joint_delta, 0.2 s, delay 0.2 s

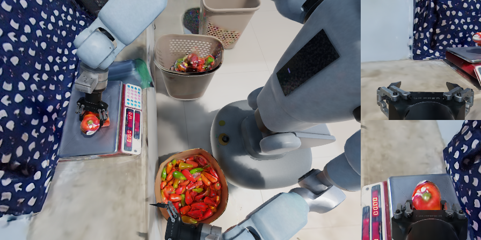R joints -134 -74 80 59 71 -17 -30, 726 -11 162, 39 40 -83, 92 -21 33, 56. L joints 67 -79 -56 -106 -4 23 39, 539 327 110, 93 -25 -28, -27 -96 0, 104. Camera 418 247 750, -4 -39 -92, -100 9 0

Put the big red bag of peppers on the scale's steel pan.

R497497501496500501501488
